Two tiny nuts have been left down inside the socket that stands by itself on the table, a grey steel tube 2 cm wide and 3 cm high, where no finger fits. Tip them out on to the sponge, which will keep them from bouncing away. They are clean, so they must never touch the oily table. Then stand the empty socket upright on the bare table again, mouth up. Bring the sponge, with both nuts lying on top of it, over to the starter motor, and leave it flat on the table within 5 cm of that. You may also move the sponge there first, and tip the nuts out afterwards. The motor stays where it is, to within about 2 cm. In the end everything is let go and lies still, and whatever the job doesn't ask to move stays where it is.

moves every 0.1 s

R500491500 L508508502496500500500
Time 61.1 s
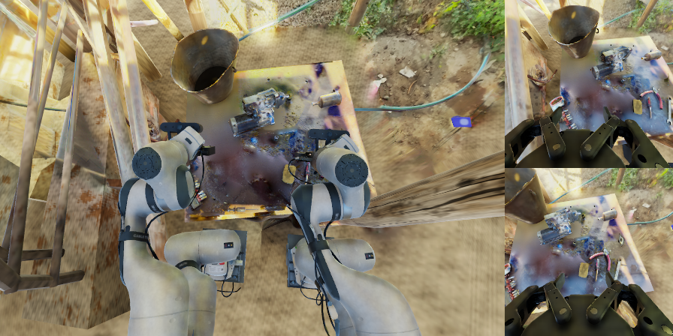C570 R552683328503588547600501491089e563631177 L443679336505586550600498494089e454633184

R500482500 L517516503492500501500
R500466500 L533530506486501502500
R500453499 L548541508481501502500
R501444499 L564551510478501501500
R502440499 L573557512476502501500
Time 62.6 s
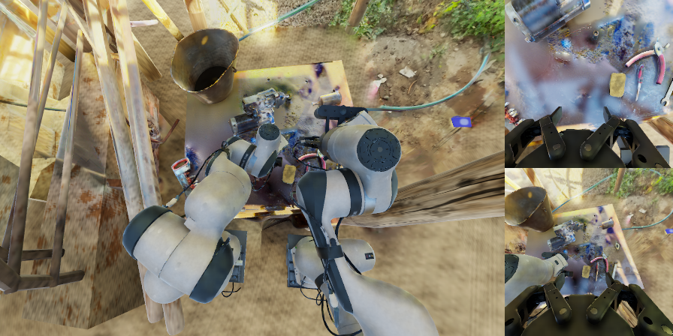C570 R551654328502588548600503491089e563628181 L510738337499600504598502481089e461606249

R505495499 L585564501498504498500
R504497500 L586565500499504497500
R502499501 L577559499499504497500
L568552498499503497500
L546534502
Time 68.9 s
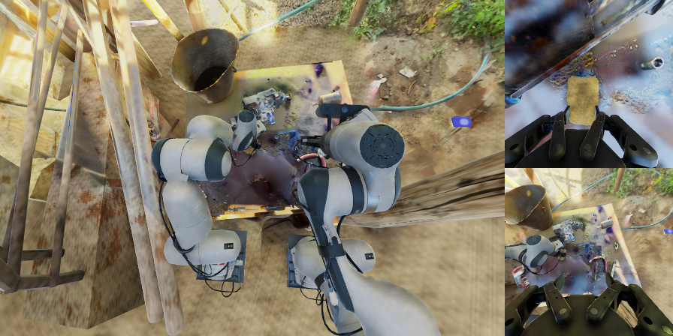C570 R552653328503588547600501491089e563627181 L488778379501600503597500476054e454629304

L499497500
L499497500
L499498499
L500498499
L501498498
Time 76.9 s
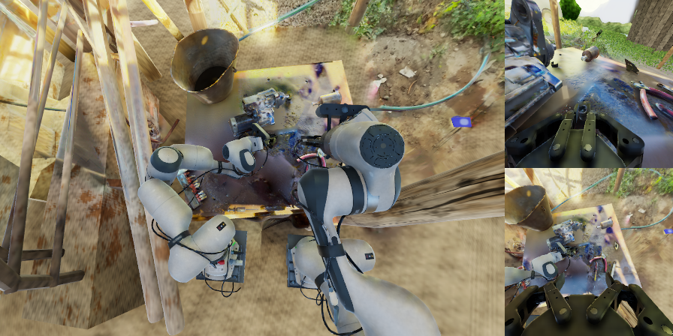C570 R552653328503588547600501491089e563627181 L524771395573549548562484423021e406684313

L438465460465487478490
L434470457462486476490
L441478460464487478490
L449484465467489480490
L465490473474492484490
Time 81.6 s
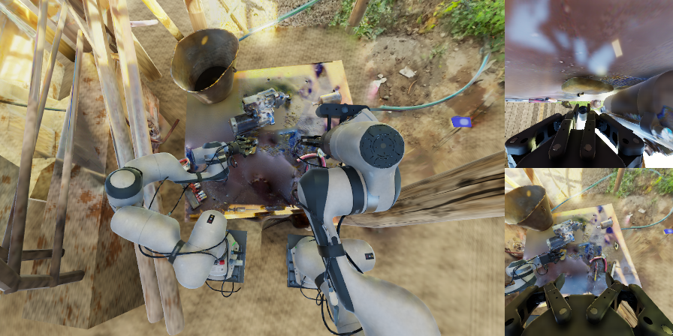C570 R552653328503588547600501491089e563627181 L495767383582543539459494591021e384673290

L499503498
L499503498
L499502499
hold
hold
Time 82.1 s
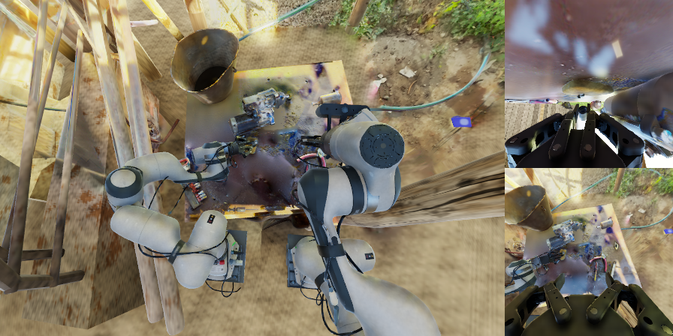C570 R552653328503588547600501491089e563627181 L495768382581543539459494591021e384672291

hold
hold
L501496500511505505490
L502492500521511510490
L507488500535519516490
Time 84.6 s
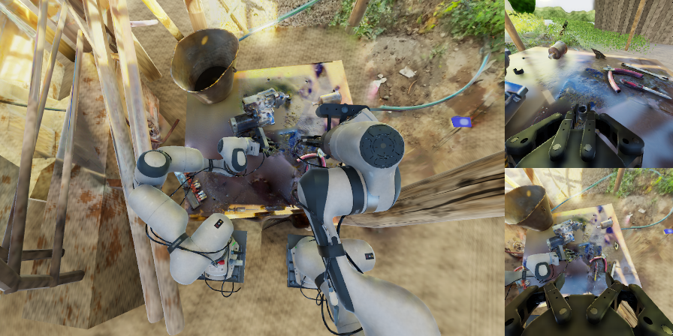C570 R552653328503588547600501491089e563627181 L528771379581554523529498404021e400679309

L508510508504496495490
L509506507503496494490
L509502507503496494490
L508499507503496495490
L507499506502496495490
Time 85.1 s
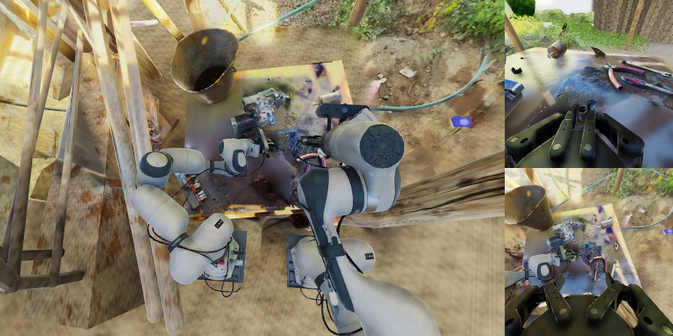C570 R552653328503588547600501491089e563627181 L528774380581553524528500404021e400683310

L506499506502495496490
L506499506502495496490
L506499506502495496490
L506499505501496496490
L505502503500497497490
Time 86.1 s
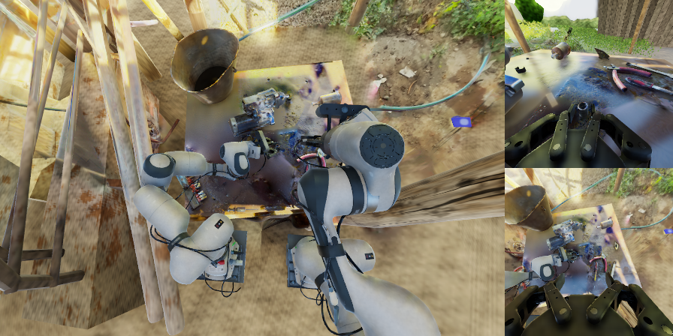C570 R552653328503588547600501491089e563627181 L530777381582549529533500406045e400689310

L500496500500501500527
L500494500500501500518
L493487497500501501508
L486481494
L473465485
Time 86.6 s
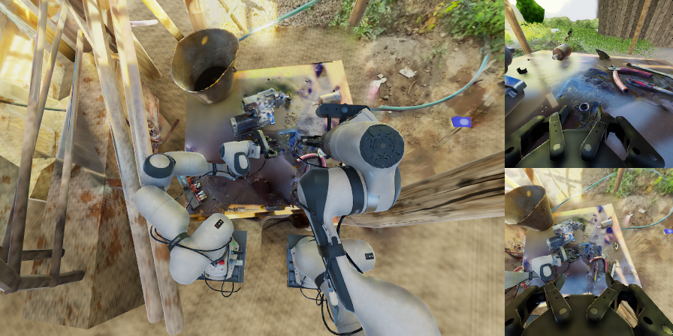C570 R552653328503588547600501491089e563627181 L529775382582548529533501406068e399689309

L462452475
L464452462
L470458451497502502500
L482474456496502502500
L491486467496502502500
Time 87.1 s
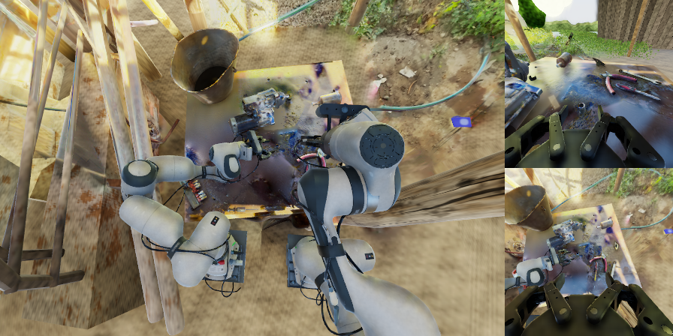C570 R552653328503588547600501491089e563627181 L520762374583547530533502406068e390679299

L496493480497501502500
L497495489497501502500
L497495492497500502500
L497496493497500502500
L497496494
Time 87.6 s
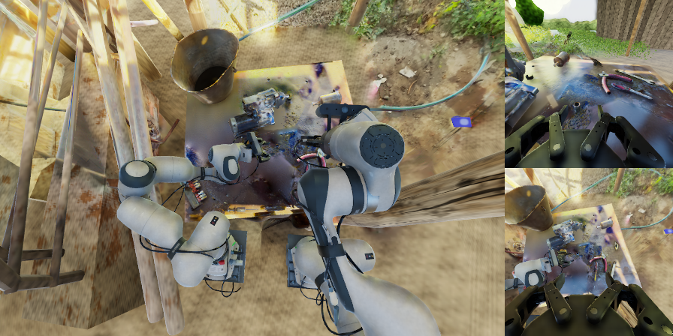C570 R552653328503588547600501491089e563627181 L520761371583548528532500405068e389676298

L497497496
L497498497
L498500498
hold
hold
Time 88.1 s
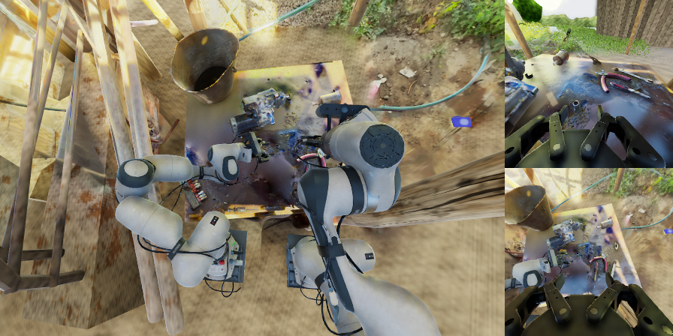C570 R552653328503588547600501491089e563627181 L519760370582550528532500405068e390672298

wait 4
L502500501
L502500501
L502500501
L502500501
hold
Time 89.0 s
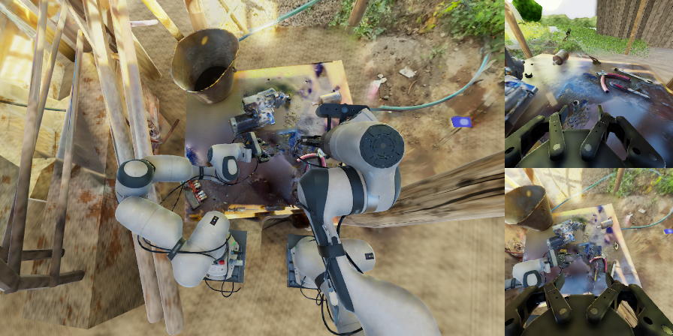C570 R552653328503588547600501491089e563627181 L519760369582550527532499405068e389673298

hold
L500500502
L499500503
L499500503
L499500502
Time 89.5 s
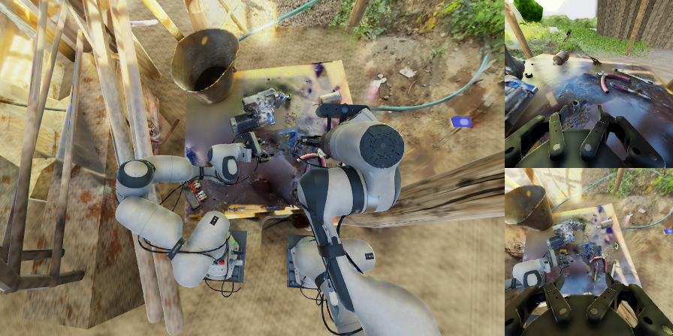C570 R552653328503588547600501491089e563627181 L519760370582550528532499405068e389673298

hold
hold
hold
hold
hold
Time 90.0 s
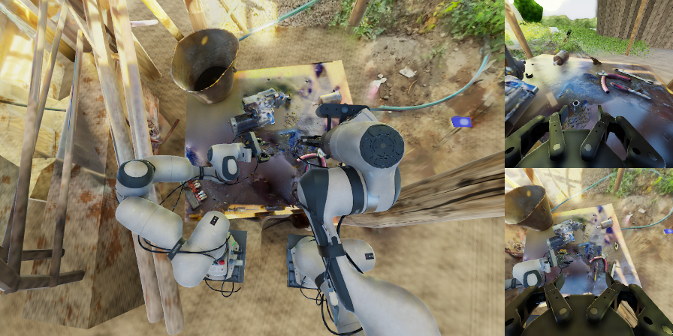C570 R552653328503588547600501491089e563627181 L519760370582550528532499405068e389673298

done
